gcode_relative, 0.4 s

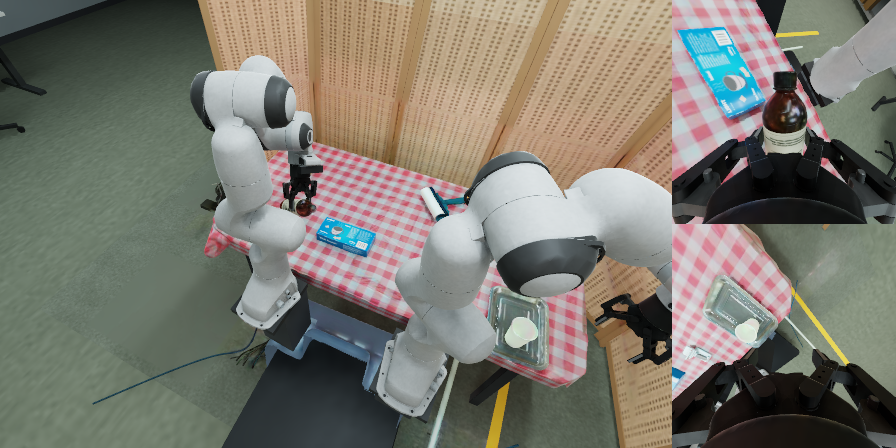R 167 -636 260, -20 18 -96, -67 -75 0, 85. L 280 325 131, -49 -23 -84, -82 44 35, 60. Camera -414 -214 1030, 57 32 -76, 48 -88 0

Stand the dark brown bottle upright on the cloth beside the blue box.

T2 G91 G1 X36.2 Y-23.2 Z11.4 A-15.7 B3.1 C0.8 S20.2
